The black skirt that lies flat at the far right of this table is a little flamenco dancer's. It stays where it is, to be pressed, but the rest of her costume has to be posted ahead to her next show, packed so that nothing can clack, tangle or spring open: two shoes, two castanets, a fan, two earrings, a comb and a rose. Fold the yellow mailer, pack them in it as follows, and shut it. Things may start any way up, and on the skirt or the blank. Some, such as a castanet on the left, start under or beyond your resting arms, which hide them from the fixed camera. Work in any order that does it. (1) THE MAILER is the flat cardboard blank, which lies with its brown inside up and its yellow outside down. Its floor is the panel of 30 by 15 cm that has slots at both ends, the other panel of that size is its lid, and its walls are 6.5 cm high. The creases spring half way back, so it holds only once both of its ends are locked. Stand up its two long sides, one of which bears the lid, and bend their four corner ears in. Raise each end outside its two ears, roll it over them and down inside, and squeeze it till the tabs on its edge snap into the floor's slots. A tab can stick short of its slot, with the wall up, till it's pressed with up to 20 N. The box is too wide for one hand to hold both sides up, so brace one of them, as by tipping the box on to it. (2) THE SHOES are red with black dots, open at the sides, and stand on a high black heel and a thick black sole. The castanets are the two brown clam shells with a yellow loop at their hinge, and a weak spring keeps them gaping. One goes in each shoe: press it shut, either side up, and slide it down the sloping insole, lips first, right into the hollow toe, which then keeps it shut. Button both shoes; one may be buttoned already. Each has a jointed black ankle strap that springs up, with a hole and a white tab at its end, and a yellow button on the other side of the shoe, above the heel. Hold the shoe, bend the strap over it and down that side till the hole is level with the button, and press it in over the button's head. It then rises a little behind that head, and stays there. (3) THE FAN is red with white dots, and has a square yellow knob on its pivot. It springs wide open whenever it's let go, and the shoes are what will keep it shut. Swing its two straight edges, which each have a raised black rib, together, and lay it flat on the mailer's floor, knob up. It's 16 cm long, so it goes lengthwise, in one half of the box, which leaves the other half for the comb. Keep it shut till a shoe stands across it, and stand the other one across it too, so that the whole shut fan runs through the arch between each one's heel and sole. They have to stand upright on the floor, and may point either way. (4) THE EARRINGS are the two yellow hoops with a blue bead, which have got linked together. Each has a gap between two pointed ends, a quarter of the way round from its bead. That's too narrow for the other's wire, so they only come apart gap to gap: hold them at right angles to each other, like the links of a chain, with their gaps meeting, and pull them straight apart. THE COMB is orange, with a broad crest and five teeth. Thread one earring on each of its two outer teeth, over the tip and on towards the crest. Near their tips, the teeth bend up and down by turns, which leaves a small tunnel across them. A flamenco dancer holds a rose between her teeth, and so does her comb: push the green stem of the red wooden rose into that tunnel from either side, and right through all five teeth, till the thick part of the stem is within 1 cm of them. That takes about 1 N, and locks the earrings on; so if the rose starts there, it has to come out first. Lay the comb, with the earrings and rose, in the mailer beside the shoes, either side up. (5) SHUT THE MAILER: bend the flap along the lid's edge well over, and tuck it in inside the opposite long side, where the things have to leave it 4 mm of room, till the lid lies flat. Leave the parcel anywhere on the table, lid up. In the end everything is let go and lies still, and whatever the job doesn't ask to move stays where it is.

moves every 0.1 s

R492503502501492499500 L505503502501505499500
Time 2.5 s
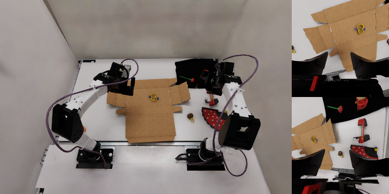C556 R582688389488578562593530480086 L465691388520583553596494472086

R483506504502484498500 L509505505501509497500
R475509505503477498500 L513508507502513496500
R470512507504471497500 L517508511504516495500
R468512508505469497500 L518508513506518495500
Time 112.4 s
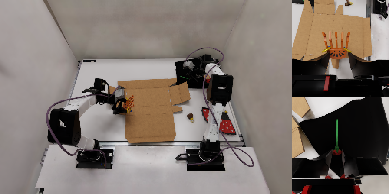C556 R582728439459582540548482586031 L468703372587548510510502401069

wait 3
R499485500503500499490
R499470499506500499490
R498462499507500499490
R497448499510500498490
R496437499513500498490
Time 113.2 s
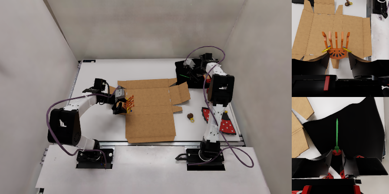C556 R582724439459581542548480586031 L468703372587548510510502401069

R496440498512500498490
R490447489508502500490 L504499504503498502490
R484455480504504502490 L507498507505496505490
R484469478501504502490 L507498508506496505490
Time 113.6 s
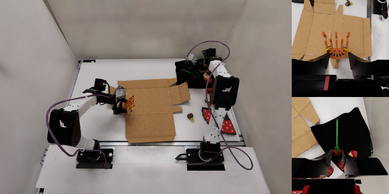C556 R581708436460577549550473583031 L469703372587549510511502401069

R477476471497505504490 L507497511508495506490
R473481468495505505490 L505498515508493506490
R470485460492507506490 L505499516508491506490
R477486469494506504490 L503499514507493505490
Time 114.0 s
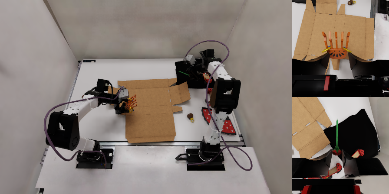C556 R574705427457578546555482582031 L472702372584552515514506401069

R477485469495506504490 L503497516508492504490
R476485467495507504490 L503497517508491503490
R473488459492508504490 L505497517509490503490
R478487469495506503490 L504496515508491503490
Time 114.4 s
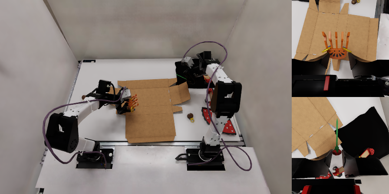C556 R567703418455579541560492580031 L473703374582553521519509402069

R478486470495506502490 L504493518508490502490
R479489467495507502490 L504492520509489502490
R476491458492508503490 L506493520509488501490
R480491467495506502490 L504494517508490501490
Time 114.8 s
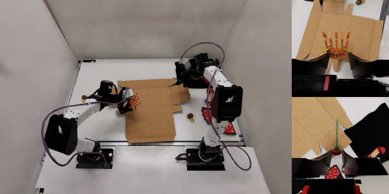C556 R560701408454580538564500577031 L475703375580553527525511404069

R480489468495506502490 L504492519508490500490
R481491467495506502490 L504490521509489499490
R477493459493507502490 L506490521509488499490
R481493467495505501490 L505491518509489499490
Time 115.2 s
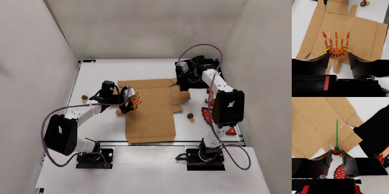C556 R555700400452581535566507574031 L476703377578553532531512406069

R481492468496505501490 L505489520509488498490
R481493467495506501490 L505487521509487497490
R478495460493506501490 L506486522509486496490
R482495468495504500490 L505486520509488497490
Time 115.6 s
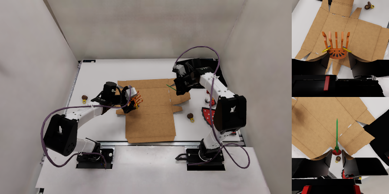C556 R548698391451581531569514571031 L478703378576552539538513408069

R483494468496504501490 L504486521509488496490
R483496466495505501490 L505485522509487495490
R479497459494504501490 L506485522509486494490
R483496468496503500490 L505486520508488495490
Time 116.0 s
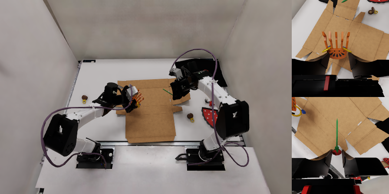C556 R540696380449582526569521569031 L479703380574549546546512412069

R483495469496503500490 L505486520508487494490
R484497468495504500490 L505487522508486494490
R479498460494503500490 L506488521508485493490
R484498467496502500490 L505488520507487494490
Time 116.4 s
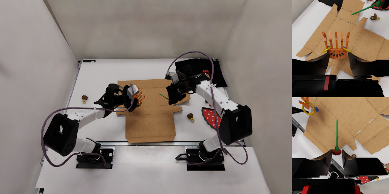C556 R533694370447582522569527567031 L481702382572545553554511416069

R484497468496502500490 L505488521507486493490
R484498469495503500490 L505488522507486492490
R482499466494502499490 L506488522507486491490
R485500470496501499490 L504489520506487492490
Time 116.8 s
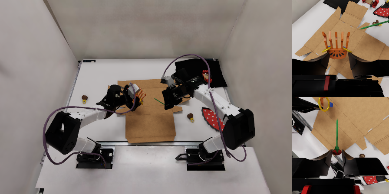C556 R527692363445582517568531566031 L483702383570542558560509420069

R487499486 L505486522506485490490
R488499498501502499490 L506484522507484489490
R488499504 L507485521507485489490
R488499510504501500490 L505488516506489492490
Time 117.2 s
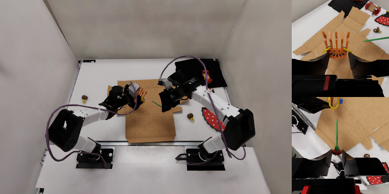C556 R523692359445583514568534565031 L485702386567538564568504427069

R489498514505500500490 L502489513505492494490
R490497515506500500490 L502490510504494496490
R489496516506500501490 L502492508504496497490
R489495516507500501490 L502494507504497498490
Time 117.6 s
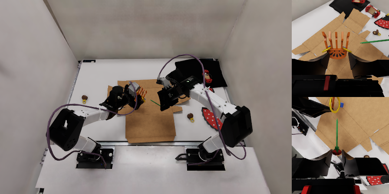C556 R521692361445583514568535564031 L485702386567537565569501428069

R489496515507500501490 L502495505503498499490
R488496515507499501490 L503497504503498499490
R490496512506499501490 L503497504503498499490
R492496511506500500490 L502497504503498499490
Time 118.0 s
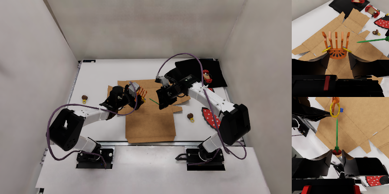C556 R520692363445582514568534565031 L485702386567537565569501428069

R494497508506500500490 L502496505503498499490
R494497507506500500490 L501496506503498499490
R495498507506500500490 L501496506503498499490
R495497507506500500490 L501496506503498499490
